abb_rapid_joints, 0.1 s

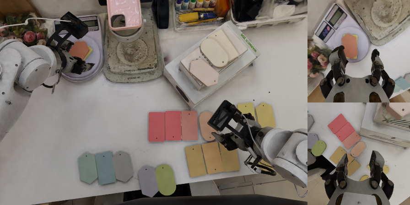R joints -80 -3 51 -138 -31 6 35, 282 -187 114, 38 45 -81, 76 -65 0, 68. L joints 48 -50 -49 -88 39 -11 -64, 504 213 86, 36 -30 -88, -63 -77 0, 74. Camera 208 5 903, 18 -1 -98, -5 -100 0
T_ROB_R: MoveAbsJ [-79.7,-3.5,50.5,-137.8,-30.8,6.4,34.6], vmax, fine, tool0;
T_ROB_R: g_MoveTo 68.2;
T_ROB_L: MoveAbsJ [47.9,-50.3,-48.7,-88.0,38.7,-11.3,-63.7], vmax, fine, tool0;
T_ROB_L: g_MoveTo 73.8;

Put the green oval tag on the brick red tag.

T_ROB_R: g_MoveTo 68.7;
T_ROB_L: MoveAbsJ [53.2,-46.7,-47.3,-99.8,38.7,-10.6,-64.7], vmax, fine, tool0;
T_ROB_L: g_MoveTo 84.7;
